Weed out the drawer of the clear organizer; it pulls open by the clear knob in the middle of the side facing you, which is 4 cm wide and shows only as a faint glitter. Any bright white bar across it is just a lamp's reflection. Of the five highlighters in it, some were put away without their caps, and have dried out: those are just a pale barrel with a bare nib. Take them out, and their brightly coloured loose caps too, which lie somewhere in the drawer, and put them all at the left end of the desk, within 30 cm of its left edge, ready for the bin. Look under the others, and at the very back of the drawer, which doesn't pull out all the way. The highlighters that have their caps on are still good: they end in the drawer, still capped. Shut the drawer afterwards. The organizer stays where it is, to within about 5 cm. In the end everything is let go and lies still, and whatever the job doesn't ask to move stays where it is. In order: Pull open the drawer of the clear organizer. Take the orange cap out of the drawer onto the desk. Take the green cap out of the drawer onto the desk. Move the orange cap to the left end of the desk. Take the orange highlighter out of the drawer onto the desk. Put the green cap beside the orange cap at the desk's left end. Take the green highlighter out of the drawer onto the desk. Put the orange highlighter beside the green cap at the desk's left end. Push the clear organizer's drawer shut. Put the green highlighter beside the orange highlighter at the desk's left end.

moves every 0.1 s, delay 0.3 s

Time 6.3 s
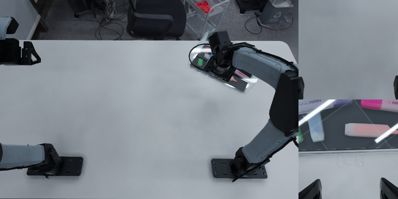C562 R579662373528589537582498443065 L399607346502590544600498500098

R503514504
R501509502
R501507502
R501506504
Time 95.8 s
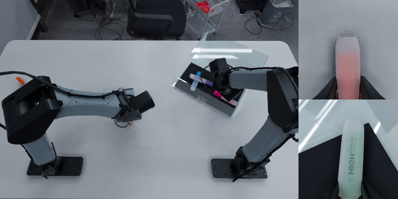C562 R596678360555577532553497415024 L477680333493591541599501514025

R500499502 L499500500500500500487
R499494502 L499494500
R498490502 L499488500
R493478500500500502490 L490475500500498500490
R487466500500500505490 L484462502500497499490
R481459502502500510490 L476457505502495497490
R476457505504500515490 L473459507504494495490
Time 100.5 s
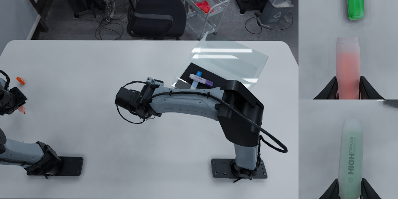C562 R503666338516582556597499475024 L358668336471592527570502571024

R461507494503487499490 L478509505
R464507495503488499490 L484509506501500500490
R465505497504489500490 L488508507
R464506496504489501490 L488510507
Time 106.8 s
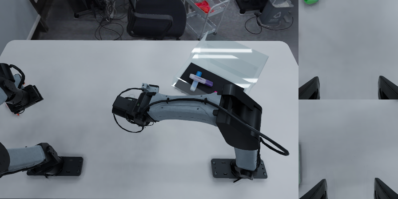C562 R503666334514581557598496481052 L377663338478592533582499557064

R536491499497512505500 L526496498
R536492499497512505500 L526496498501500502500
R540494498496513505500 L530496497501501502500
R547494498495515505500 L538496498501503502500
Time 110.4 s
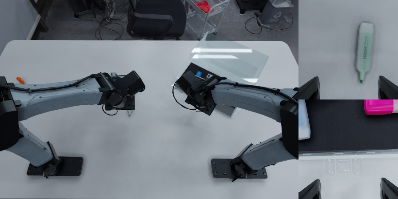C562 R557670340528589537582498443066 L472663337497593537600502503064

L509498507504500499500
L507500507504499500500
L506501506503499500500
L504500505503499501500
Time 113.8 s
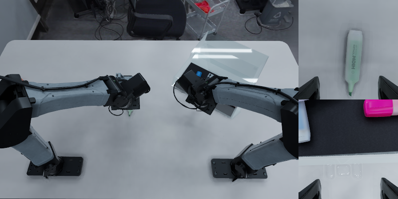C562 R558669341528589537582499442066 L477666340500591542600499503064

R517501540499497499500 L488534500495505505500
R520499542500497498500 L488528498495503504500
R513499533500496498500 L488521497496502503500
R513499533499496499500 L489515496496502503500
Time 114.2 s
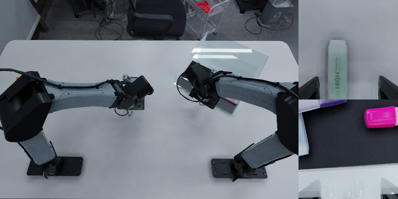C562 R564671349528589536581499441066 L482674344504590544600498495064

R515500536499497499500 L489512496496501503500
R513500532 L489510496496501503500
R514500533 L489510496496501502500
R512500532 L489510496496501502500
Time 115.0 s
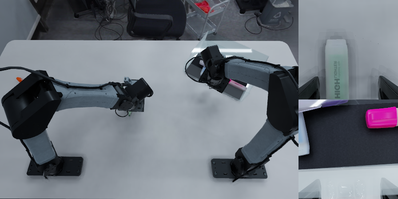C562 R577671369528589536581498442066 L481678344504590543600499493064

R505500520 L489509496496500502500
R503501518 L489509496496500503500
R502501516 L489509496497500502500
R502501516 L490509497497500502500
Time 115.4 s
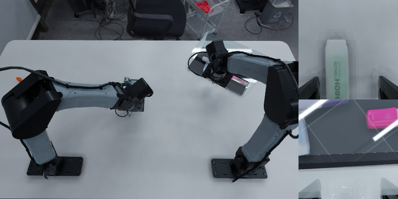C562 R580671374528589536582497442066 L481678344504590543600499493064

R502501516 L489509496496500503500
R502501517 L489509496496500503500
R501501515 L490509497497500502500
R500501513 L490509497497500502500
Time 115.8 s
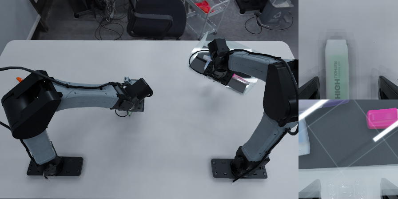C562 R582671376528589536582497442066 L481678344504590543600499493064

R498501511 L490508497497500502500
R498501510 L489508497497500502500
R499501510 L489509496497500502500
R499501510 L489509496497500502500
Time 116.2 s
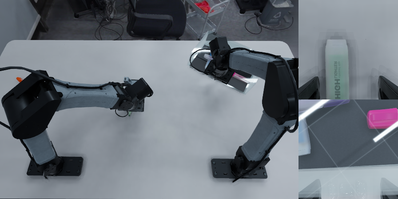C562 R583671377528589536582498443066 L481678344504590543600499493064

R499501510 L489508496496500502500
R499501510 L490508497497500502500
R499501510 L490508497497500502500
R499500508 L490508497497500502500
R500498506 L490508497497500502500
R501498504 L490508497497500502500
R501498504 L490508497497500502500
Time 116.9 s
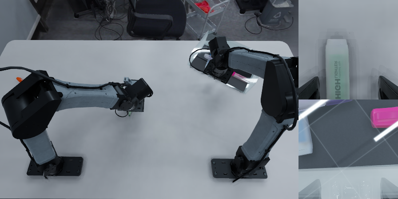C562 R582672379527589536582498443066 L481678344504590543600499493064

R501498504 L491507497497500502500
R501498504 L495505498
R501498504 L498503498
R501498503 L498502498
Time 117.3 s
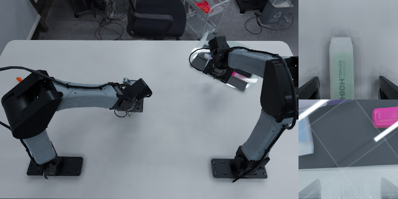C562 R582672379527589536582498443066 L479680344502591542600500494064

R502498502 L498502498
R502499501 L498502498
R501499501 L498502498
R501499501 L498502498
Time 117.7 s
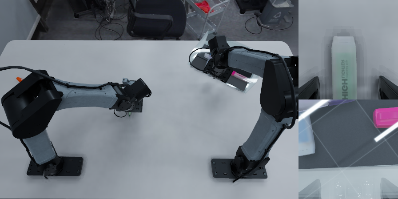C562 R582672379527589536582498443066 L479680344503591542600500494064

L498502498
R501499501 L498502499
L498502499
L498501499
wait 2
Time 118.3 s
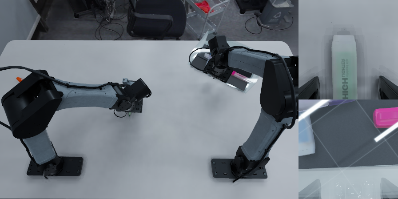C562 R582672380527589536582498443066 L479680343502591541600500493064

hold
L499501500500500500460
L499500500500500500460
L499500500500500500467
L500500500500500500485
L500500500500500500487
L500500500500500500487
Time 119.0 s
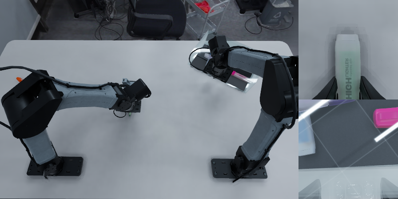C562 R582672380527589536582498443066 L479680343502591541600501493024

L500500500500500500487
R498497496 L499494500
R495495491 L499488500
R489487482500500500494 L492475499500498500490
R484478473500500500494 L485461499501497498490
R482469469 L480456502503494495490
R481468468 L477455504505493493490
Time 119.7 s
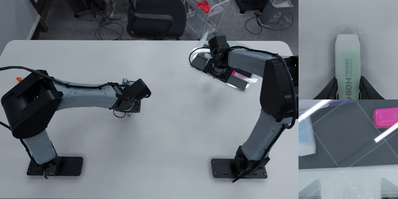C562 R582671380528589536582498443064 L476680342498592539600505493024

R483472469498501502500 L470464499504492495490
R483472473498501503500 L465476496503491497490
R482468478500501504500 L463481495503491496490
R483464480501501504500 L461484495503491496490
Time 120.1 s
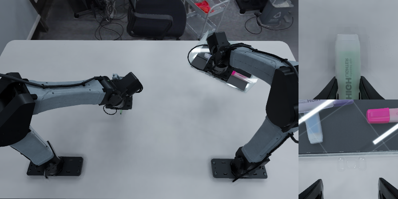C562 R579661374530588537583496444061 L468670341497592538600504498024

R486474483501501504500 L474486498503493497490
R488482486501501504500 L475489498503494497490
R490488485499501503500 L470492496503493497490
R489488483498500503500 L461492494503492497490
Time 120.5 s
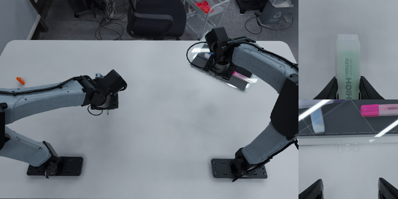C562 R575652369530588537582496443061 L454667339494592538600504508024

R489488486499500503500 L473490497504495497490
R491491488500500503500 L473491497503495498490
R493495488500500503500 L469493495503495498490
R493497488499500503500 L462494494503493499490
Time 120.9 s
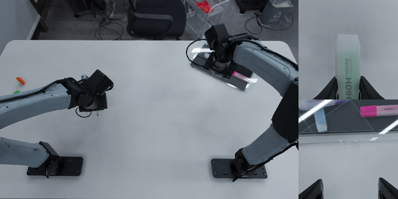C562 R574648368530588537582496443061 L443666337491592538599503517024

R493498487499499503500 L473493496503496499490
R493499488498499503500 L473494496502496499490
R492499487498499503500 L468495495502496498490
R493499488498499503500 L462495494502495499490
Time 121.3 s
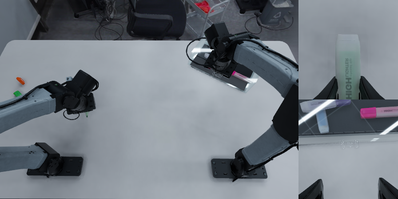C562 R574647368530588538582497442061 L431666335488592538597502525024

R493499488498499503500 L474494496503498499490
R492499488498499503500 L474495496502498499490
R492499488498499503500 L469496495502497499490
R493499488498499503500 L462496494502496499490
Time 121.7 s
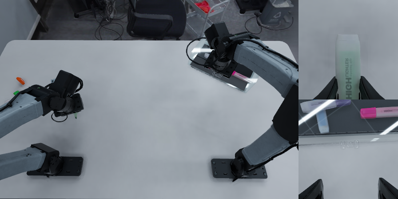C562 R574646368530588538582497442061 L419665333485592537594502533024

R493499488498499503500 L474496496502499500490
R493499488498499503500 L475496496502500500490
R492499488498499503500 L471496496502498499490
R492499488498499503500 L463496495502496500490
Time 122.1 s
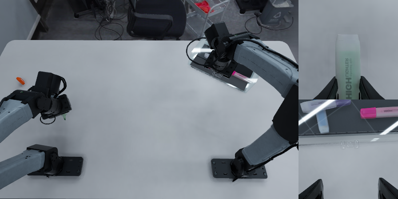C562 R574646368530588538582497442061 L406665331482592535591502542024

R493500489499500503500 L475495498
R494501490498500503500 L475495499503501500490
R495502490498500503500 L470495500504499500490
R495502490498500503500 L463495498504498500490
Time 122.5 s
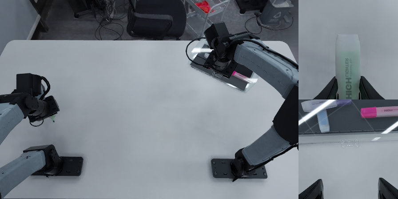C562 R573646368530588538582497443061 L395666328480592532587502549024

R495502490498500503500 L474496500503500500490
R495502490498499503500 L474495501503501500490
R495502490498499503500 L469493503504500501490
R495502490498499503500 L461492502504498502490
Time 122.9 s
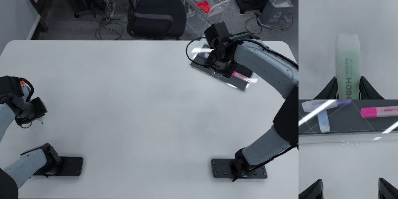C562 R573646368530587538582497442061 L384666325478592531583502556024

R495503490498499502500 L469488507505500502490
R495503490497499502500 L466486509506499503490
R495504490497499502500 L461485509507498504490
R496506490497500502500 L454487507506496504490
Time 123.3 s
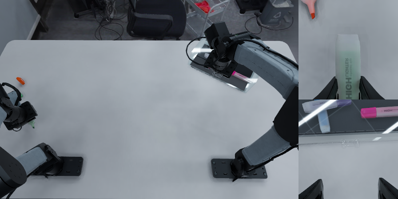C562 R573645368530587539582498442061 L373669321478594527579501561024

R495505491497500502500 L465486508505499504490
R495505491497500502500 L465491509505499504490
R495505491497499502500 L461496509505498504490
R496505492497499502500 L456499508505496504490
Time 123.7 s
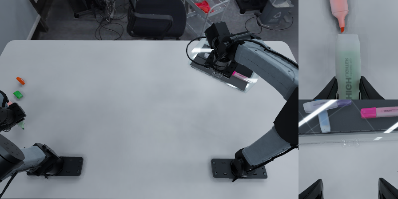C562 R573645367530587539582498442061 L362669320476594526575501566024

R496505492497499502500 L468496508505498503490
R496505492497499502500 L473496510505499504490
R496505492497499502500 L474498511505499504490
R496505492497499502500 L474500511504498504490
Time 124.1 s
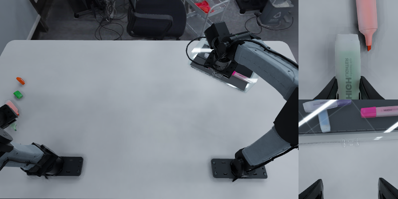C562 R573645367530587539582498442061 L352673319475594525571500570024

R496505492497499502500 L477499510504498504490
R497505493 L479495510504499504490
R498504496 L482494510504500504490
R499503497 L484494511505500505490
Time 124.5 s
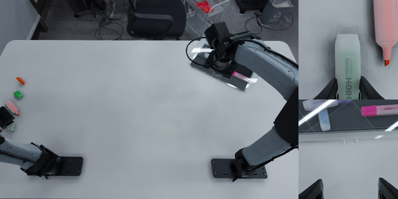C562 R573645366529588538582498443061 L348677319475593525570500571024

R499503497 L485495511505500505490
R499503497 L488497510504500503490
R500503497 L491500508503500502490
R500503497 L492498508503500502490
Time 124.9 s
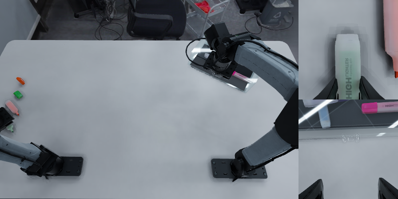C562 R572645366528589537582498443061 L345679320473593525569501572024

R500503497 L494499506503500502490
R500503497 L495498506
R500503497 L496498505
R500502498 L497498504
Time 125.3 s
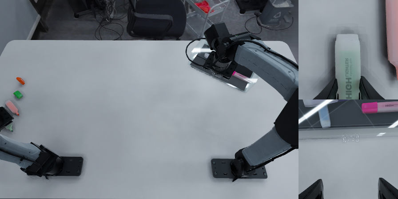C562 R572645366528589537582498443061 L343680321471592526569501572024

L497498504
L497498504
L498498503
L498498503
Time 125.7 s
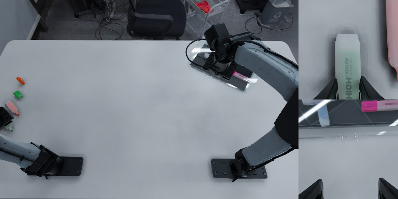C562 R572646365528589537582498443061 L343680321471592527569501572024

L499498502
L499498502
L499498502
L499498502
L499498502
L499498502
L499498502
L498498502
L499498501
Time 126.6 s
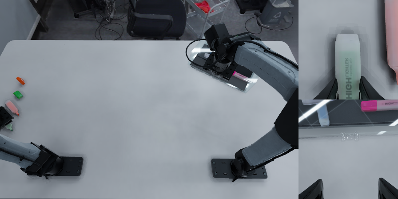C562 R572646365528589536582498443061 L343680322471592528569500572024

L499498501
L498498501
L499498501
L498498501
L498498501
L498498501
L499498501
L499498501
L498498501
L499498501500500500520
L498498501500500500520
L498498501500500500513
L498498501
L498498501
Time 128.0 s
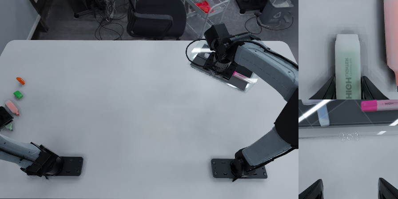C562 R572646365528589536582498443061 L343680322471592528569500572043

L498498501
L499492501
L500486500
L500469499
L500451498502500503500
L496433499504500507500
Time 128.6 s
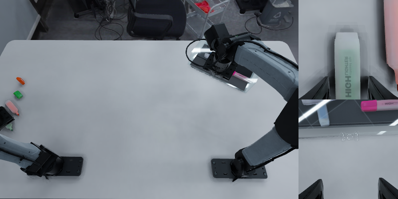C562 R572646365528589536582498443061 L343680321473592527569499572043

L495426500504500508500
L497438500504500507500
L497450500503501506500
L498470500502501504500
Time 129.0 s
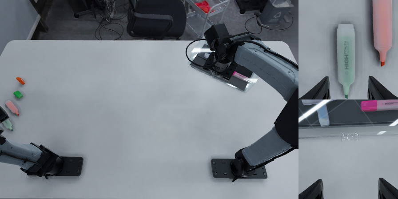C562 R572646365528589536582498443061 L346667319476594525569498572043

L497482501502501504500
L497489500502501504500
L498490500501501504500
L498490500501501503500
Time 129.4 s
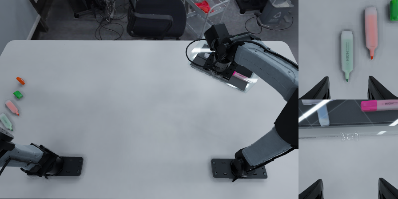C562 R572646365528589536582498443061 L346655319474593527569499573043

L499490500501501503500
L498490501501501504500
L498490501501501504500
L498490501501501504500
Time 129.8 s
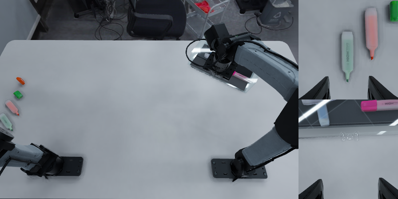C562 R572646365528589536582498443061 L346655319474593527569499573043

L498490501501501504500
L498489501502501504500
L498489501502501504500
L498491501501501503500
L498493501
L498493501
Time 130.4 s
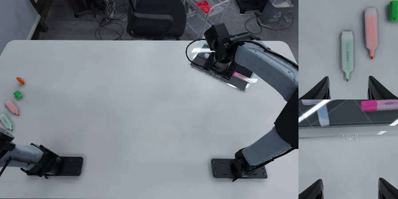C562 R572646365528589536582498443061 L346654319473592527569499573043

L498494501
L499494501
L499495500
L499495500
L499495500
L499495500
L499495500
L499495500
L499495500
L500497500
hold
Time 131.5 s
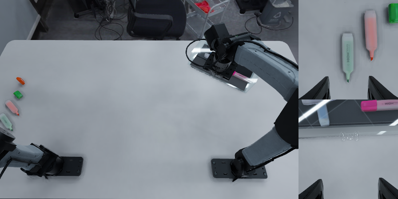C562 R572646365528589536582498443061 L345653319472592528569499572043

hold
hold
hold
hold
